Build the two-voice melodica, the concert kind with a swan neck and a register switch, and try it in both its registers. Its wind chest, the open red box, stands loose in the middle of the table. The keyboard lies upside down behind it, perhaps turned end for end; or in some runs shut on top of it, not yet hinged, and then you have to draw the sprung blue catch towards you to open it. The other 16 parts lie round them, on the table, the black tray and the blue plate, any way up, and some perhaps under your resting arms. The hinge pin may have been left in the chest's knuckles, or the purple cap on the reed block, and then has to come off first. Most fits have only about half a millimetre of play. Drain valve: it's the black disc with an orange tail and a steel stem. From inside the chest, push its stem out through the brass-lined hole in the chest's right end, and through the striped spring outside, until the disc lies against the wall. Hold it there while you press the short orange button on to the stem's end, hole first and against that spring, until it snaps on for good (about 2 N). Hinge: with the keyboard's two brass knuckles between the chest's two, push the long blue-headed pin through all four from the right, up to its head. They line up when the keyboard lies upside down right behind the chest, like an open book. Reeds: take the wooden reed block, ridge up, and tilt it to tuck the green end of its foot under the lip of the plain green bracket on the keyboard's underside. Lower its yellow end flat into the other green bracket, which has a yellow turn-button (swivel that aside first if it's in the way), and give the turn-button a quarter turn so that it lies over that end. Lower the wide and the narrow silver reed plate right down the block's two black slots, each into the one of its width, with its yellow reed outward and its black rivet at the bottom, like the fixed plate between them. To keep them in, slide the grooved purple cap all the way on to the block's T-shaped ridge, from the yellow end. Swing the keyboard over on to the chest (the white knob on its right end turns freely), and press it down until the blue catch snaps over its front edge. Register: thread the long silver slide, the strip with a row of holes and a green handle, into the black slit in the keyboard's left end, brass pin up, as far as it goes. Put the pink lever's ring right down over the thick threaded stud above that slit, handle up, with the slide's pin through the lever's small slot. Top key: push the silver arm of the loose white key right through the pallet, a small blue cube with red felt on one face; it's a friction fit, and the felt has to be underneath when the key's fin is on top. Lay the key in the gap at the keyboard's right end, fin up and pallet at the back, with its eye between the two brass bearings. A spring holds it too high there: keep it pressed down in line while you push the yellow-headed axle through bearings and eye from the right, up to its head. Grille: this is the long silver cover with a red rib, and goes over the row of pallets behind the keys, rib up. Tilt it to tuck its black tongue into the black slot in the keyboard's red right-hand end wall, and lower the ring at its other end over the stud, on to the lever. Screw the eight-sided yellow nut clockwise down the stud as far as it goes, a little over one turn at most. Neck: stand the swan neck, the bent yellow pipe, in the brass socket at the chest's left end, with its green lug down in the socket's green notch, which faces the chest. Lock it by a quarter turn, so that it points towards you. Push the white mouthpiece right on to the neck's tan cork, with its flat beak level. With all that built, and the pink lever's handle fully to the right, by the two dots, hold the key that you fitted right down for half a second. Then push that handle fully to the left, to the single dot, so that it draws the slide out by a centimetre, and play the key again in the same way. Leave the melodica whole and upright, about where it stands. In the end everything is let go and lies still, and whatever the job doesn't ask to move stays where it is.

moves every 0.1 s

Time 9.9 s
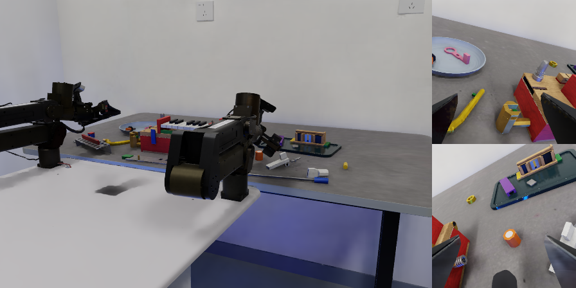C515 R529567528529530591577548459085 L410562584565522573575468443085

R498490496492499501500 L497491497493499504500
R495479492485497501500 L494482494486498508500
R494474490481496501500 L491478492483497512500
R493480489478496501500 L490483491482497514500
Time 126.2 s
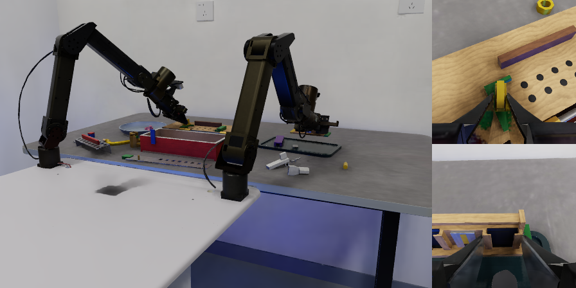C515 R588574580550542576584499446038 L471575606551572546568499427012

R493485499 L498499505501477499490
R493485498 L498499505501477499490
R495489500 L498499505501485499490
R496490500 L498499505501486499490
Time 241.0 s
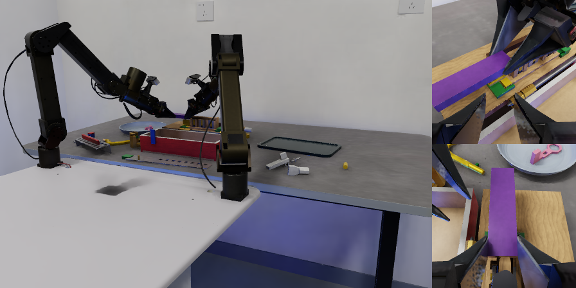C515 R472567603435570531541499591028 L461567596575551542550498413028

R510496498
R512496498
R514497497
R514497498
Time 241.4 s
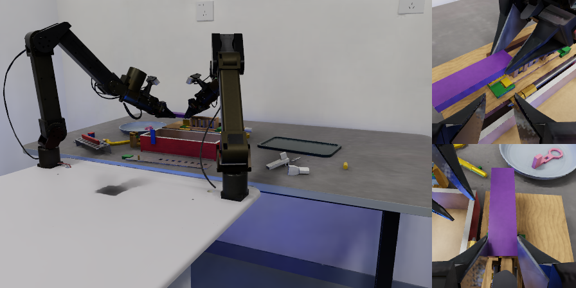C515 R472567602433568530540498592028 L461567596575551542550498413028

R514499499498503500490
R514499499498503500490
R514499499498503499490
R514499499498503499490
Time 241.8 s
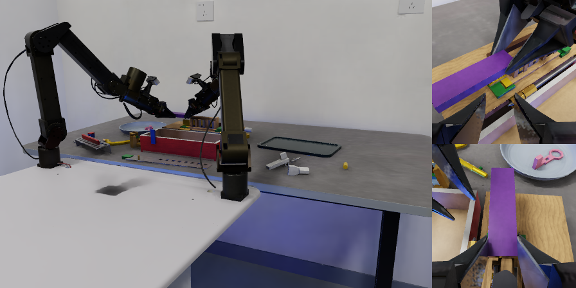C515 R472567602433568530539498592028 L461567596575551542550498413028

R514499499498503499490
R514499499498503499490
R514499499498504499490
R514499499497504499490
R514499499497504499490
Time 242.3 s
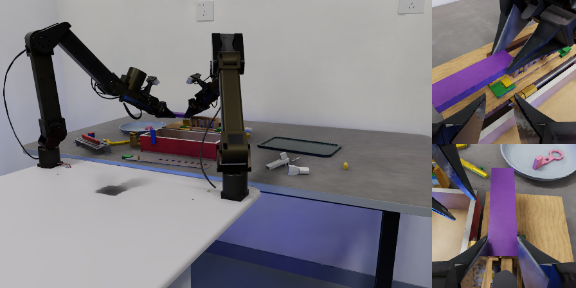C515 R472566602433568530539497592028 L461567596575551542550498413028

R513499499497504499490
R514499500497504499490
R514500500497504499490
R514500500498504499490
